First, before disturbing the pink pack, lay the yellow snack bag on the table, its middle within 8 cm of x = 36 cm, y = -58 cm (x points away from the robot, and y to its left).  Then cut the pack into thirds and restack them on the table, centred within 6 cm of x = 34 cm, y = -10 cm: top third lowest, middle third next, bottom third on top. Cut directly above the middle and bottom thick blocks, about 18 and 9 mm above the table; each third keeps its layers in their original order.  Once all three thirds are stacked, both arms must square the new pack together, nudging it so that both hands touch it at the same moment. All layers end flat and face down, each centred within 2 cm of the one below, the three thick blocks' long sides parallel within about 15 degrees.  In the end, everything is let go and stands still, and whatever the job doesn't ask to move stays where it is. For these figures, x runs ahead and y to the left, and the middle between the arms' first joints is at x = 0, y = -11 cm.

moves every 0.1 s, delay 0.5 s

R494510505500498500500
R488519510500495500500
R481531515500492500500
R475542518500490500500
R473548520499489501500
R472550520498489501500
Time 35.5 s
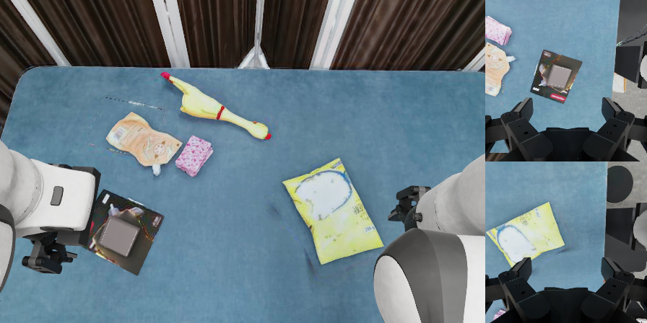C569 R562646269499600496493496400085e557558154 L436642276498600501496501400085e432559157

R472549520498489502500
R472548521498489502500
R478537516498492503500
R478537515498492503500
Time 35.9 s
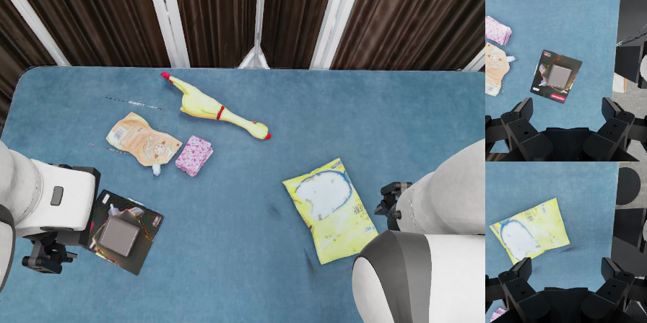C569 R557653273501600499500499400085e558556159 L436642276498600501496501400085e432559157

R477537516499491503500
R474540519499490502500
R477534516499492502500
R476536517498491502500
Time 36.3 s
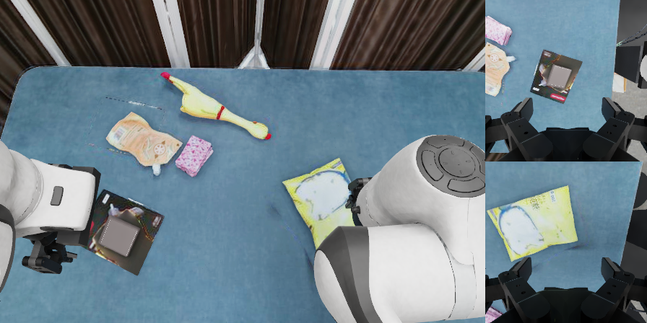C569 R550665279502600499510499400085e558552171 L436642276498600501496501400085e432559157

R476538520498491502500
R474541522499490502500
R478535519499492502500
R478537518498491502500
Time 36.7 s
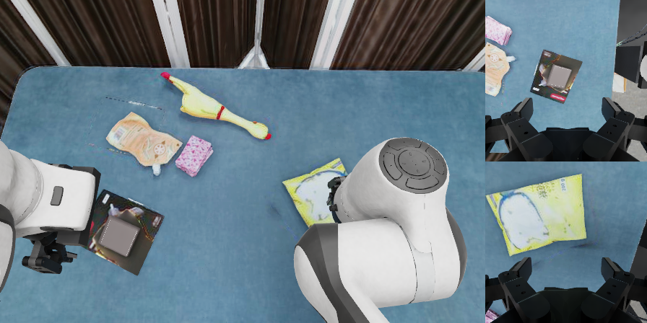C569 R545674283502600500517500402085e557550182 L436642276498600501496501400085e432559157

R479535518498491501500
R480533518499491501500
R482531517499492501500
R486526514499493500500
